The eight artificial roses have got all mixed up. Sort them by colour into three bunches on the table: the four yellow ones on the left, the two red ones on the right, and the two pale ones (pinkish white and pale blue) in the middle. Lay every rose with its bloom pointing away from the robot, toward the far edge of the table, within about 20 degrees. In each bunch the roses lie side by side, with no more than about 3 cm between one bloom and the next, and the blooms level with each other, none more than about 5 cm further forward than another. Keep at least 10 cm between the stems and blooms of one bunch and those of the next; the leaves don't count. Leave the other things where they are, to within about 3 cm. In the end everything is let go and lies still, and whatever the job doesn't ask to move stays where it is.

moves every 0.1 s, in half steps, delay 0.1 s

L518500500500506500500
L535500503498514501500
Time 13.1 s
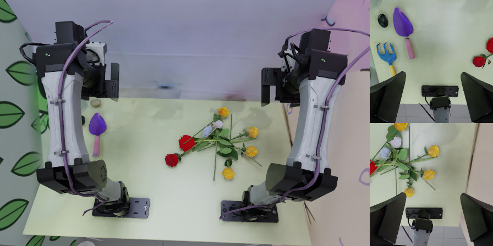C559 R573648356501589546600501496087 L437646361501588547600500497087

L581512504496530500487
L617526506492544502487
L647558507489552501482
L655584509489550501489
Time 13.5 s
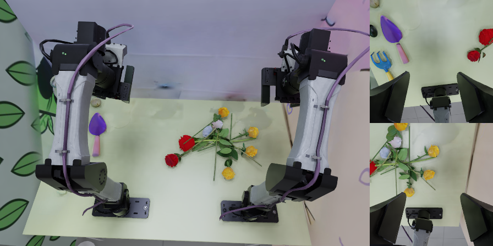C559 R573648356501589546600501496087 L451648361510589544597500477073

L657602515490546503483
L659604523495542503489
L663604530499538503483
L664604532500534500489
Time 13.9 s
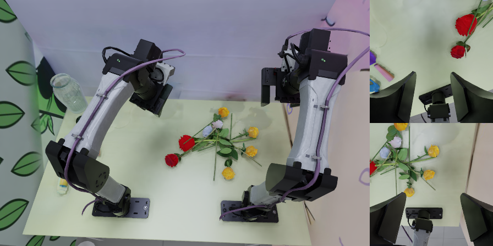C559 R573648356501589546600501496087 L478665360520593530585499447052

L658604530500528500484
L651604529500524500490
L629606525501516502489
L608608519503512501494
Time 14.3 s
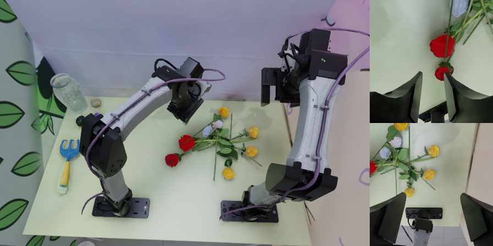C559 R573648356501589546600501496087 L503684362523595522573499431033

L575594516504506498494
L554586513
L533562512
L521546510
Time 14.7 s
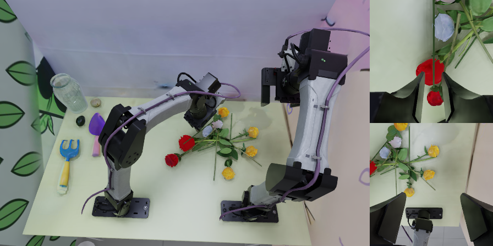C559 R573648356501589546600501496087 L514699363523595520569499427026

L513526507
L508514503
L504510500
L503510496
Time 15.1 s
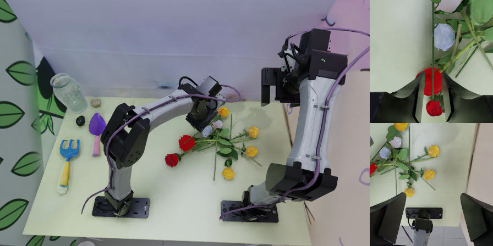C559 R573648356501589546600501496087 L516703365525594522569499427026

L500512496
L500512496
L499512494
L499512494
L499512494
L499512494
L499512494
L499512494
L499512494
L499510494
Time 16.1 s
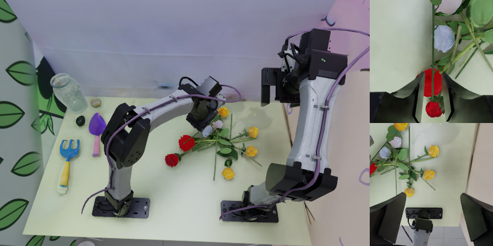C559 R573649356501589546600501496087 L516703365525594523569499428026

L498506496
hold
hold
L499512503
L500526504
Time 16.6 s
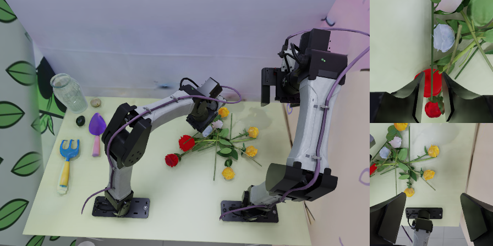C559 R573649356501589546600501496087 L516704364524595522570499428026

L500540504
L501546506
L502540508
L505530509
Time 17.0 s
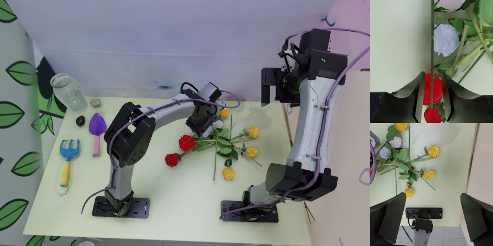C559 R573649356501589546600501496087 L515711364522595521570499428026

L505518511
L505510511
L505504509
L501502506
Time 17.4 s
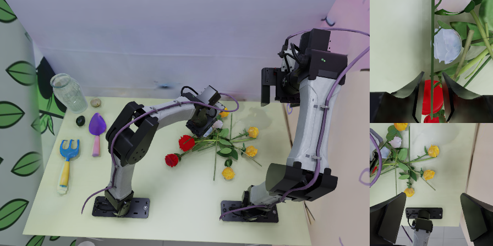C559 R573649356501589546600501496087 L516714364523595521570499428026

L500502504
L500500504
L499500503
L499500503
L499500503
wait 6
L499500503498502501474
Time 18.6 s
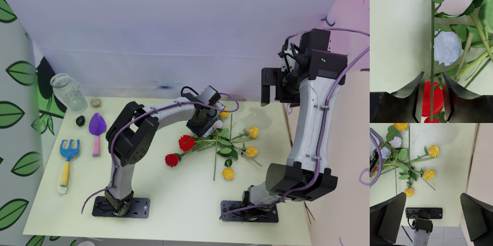C559 R573649356501589546600501496087 L516714365524595522570499428026

L499500503498502501474
L500498500500502500489
L502496499
L502496499
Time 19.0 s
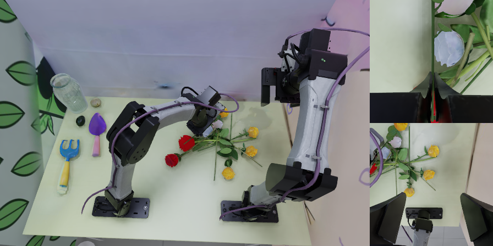C559 R573649356501589546600501496087 L516715364523595522570499428002

L501496502
L501486502
L500476500
L502450499
L500426500
L503398501
L500382500
L496388496
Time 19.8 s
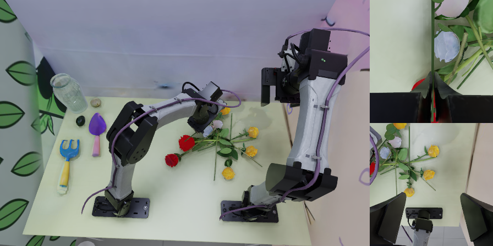C559 R573649356501589546600501496087 L517709366523595521570499428002

L490398489
L486424485
L486440485
L487450488
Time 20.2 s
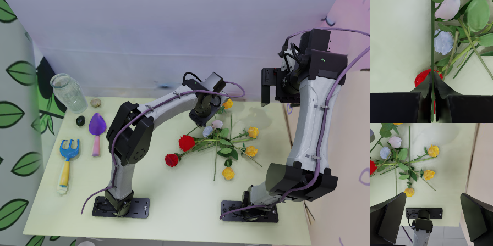C559 R573649356501589546600501496087 L518700366523595521570499428002

L494450492
L497450495504502496499
L498448496506502495499
L497448499506502495499
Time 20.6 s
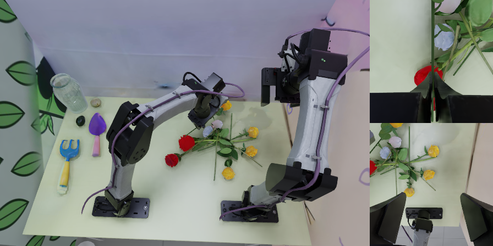C559 R573649356501589546600501496087 L517701365521596519570499428002

L497450499506502495499
L499450498506502495499
L500448500506502495499
L498448501506502495499
L498450501506502495499
L497452499506502495499
L499454498506502495499
L499454498506502495499
L497454499506502495499
L496454497506502495499
L496454497504502496499
L496454497504502496499
L496454497504502496499
L499454498506502495499
L499452498506502495499
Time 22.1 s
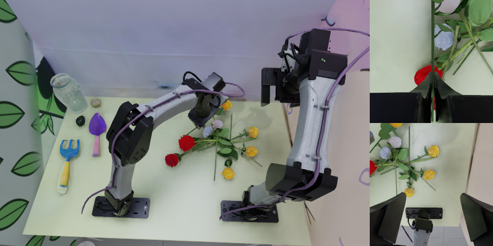C559 R573649356501589546600501496087 L517700365521596519570499428002

L499456498506502495499
L497460499504502496499
L497464499504502496499
L498464501504502496499
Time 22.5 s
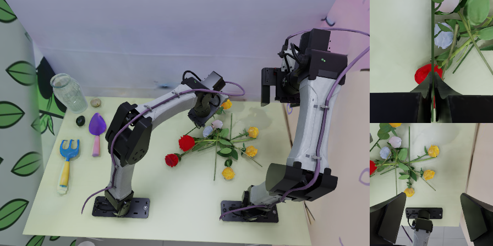C559 R573649356501589546600501496087 L517699365522596520570499428002

L500464500504502496499
L500464500504502496499
L502466499504502496499
L499468498504502496499
L499468498504502496499
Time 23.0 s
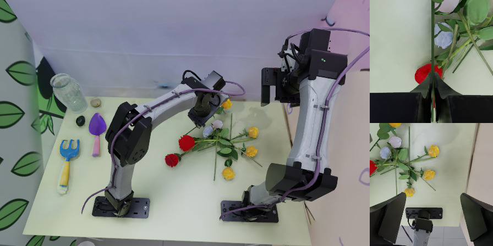C559 R573649356501589546600501496087 L517698365522596520570499428002

L479468497506498495499
L460468496506496495499
L408470490508488494499
L370476496511480490499
L343478501514472488499
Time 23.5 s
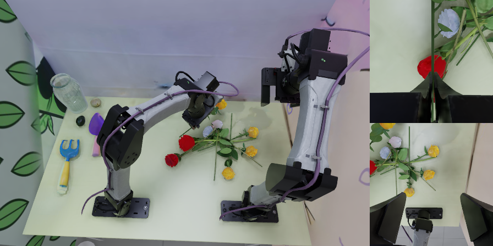C559 R573649356501589546600501496087 L508697363521596521573499431002

L342478506518468487499
L346480506521464487499
L347484503519462488499
L348486500519456488499
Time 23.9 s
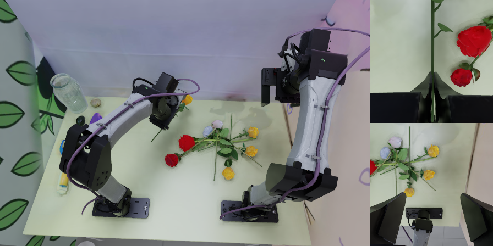C559 R573649356501589546600501496087 L479696361517594530587501450002

L348488500520454490499
L347488499518450491499
L343490499519448493499
L357496500518454495499
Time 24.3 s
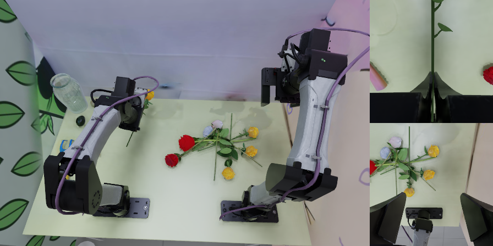C559 R573649356501589546600501496087 L450695360507591540598501481002

L372504500519460497499
L406532505517474498499
L428558509517482498499
L458582514515492499499
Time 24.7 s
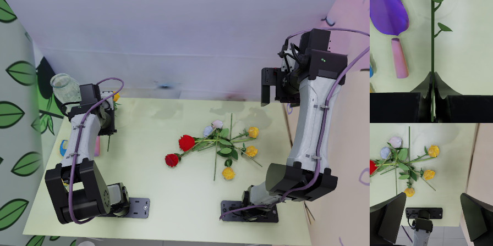C559 R573649356501589546600501496087 L429699357495590543600501509002

L475592522515500499499
L486586530515504499499
L485572532518506500499
L482544536519506502499
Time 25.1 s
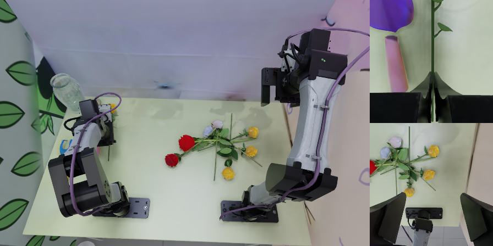C559 R573649356501589546600501496087 L425715354495591542599500513002

L484524535519506502499
L485508532517506503499
L489508519511506499499
L495508507506504499499
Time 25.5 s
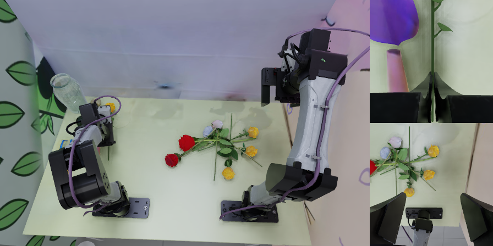C559 R573649356501589546600501496087 L422719358493588547599501513002

L499510503504504498499
L501510502
L503510501
L503510501
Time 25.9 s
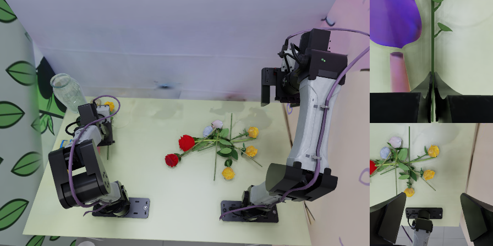C559 R573649356501589546600501496087 L422719359493587549599501513002

L502510499
L502510499
L502510499
L502510499
L502510499
L504510498
L504510496
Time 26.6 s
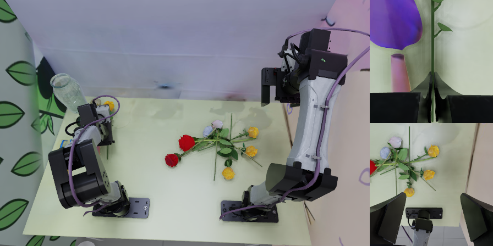C559 R573649356501589546600501496087 L421719359493586550599501512002

L505510493
L505510493
L506510490
L506510490
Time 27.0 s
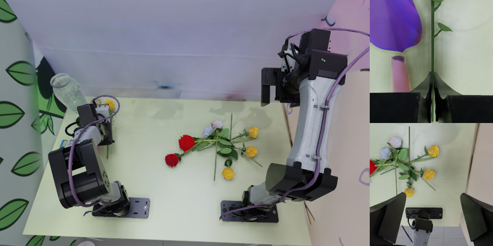C559 R573649356501589546600501496087 L421719360494586551599501511002

L506510490496502497525
L506510490496502497525
L506510490496500496518
L510510488493500495500
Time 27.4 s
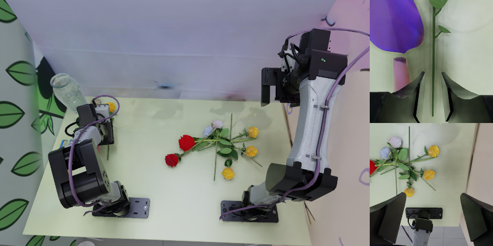C559 R573649356501589546600501496087 L421719360493585552599501511025

L512510487493500495500
L512510487493500495500
L512510487493500495500
R484500495500488500500 L512496487493500495500
R467500492498476501500 L512480487493500495500
R425500480496446500500 L512438487493502495500
R384500469494416501500 L512394489496502496500
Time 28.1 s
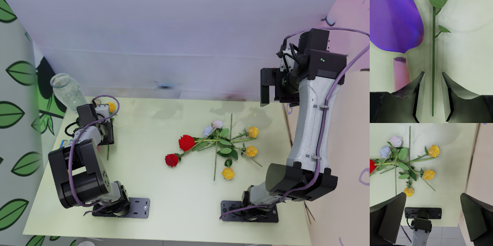C559 R571649357499589546600500501087 L421719359494586550599501511025

R354502455491392500495 L535352498499508498500
R345502441490380498495 L561334501500514500500
R346520434490376498494 L585340491492520497500
R349540435490374498500 L591352476485518496500
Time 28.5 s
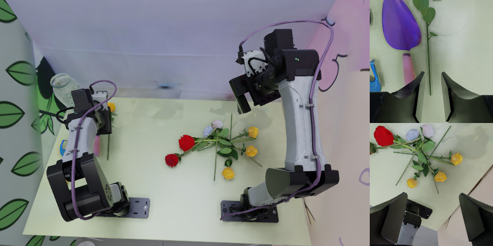C559 R549649354478590537586499552082 L425698363497585553600501505026

R353576435489376496495 L565356465483508497500
R353598440493376495500 L543356461484500499500
R353608453499380498495 L520362459484494499500
R349606466504382503500 L512372461484494499500
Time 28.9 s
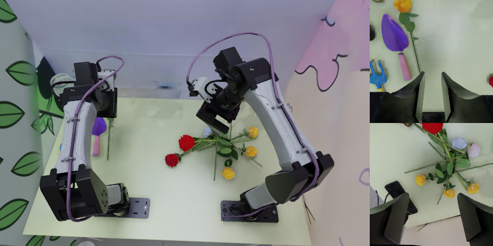C559 R525663343467594509536503593077 L435673365502584554600501494026

R349612475504390504500 L508406458484494499500
R350620477504396503500 L508432458484494499500
R368620479504414504500 L508468458484494499500
R386618483505426506500 L507484465487494500500
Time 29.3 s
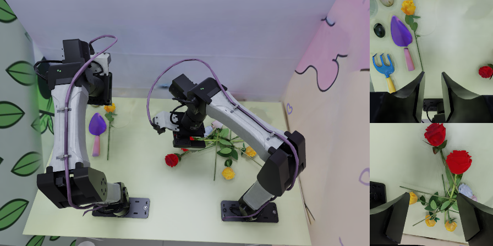C559 R503682337470595490480504598075 L436658364503586551600500495026

R418608488504446507500 L505490470491494500500
R437598491502460508500 L504488478496494500500
R461572493501476506500 L505486484
R473552496499486507500 L504484487
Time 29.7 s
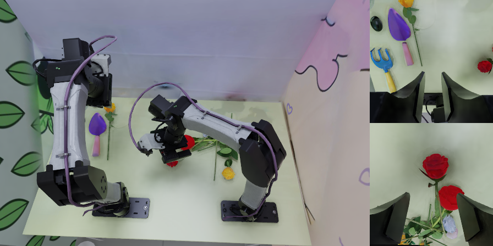C559 R491699335474595484455502589075 L436658362503588548600499495026

R481528494498490505500 L504484487
R488516490496492504500 L504484487
R494512487495494503500 L504484487
R496512484494494501500 L504484487
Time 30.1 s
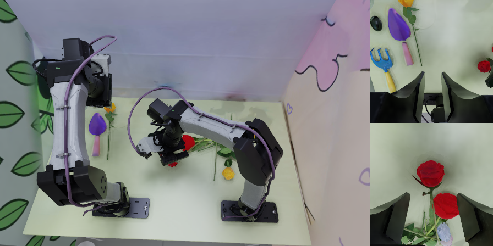C559 R489702336472595486452499588075 L436658362503588548600499495026

R500512482493494499500 L504484487
R500510482493496499500 L504486489
R500510482493496499500 L500488491
R502510481493496499500 L499494494
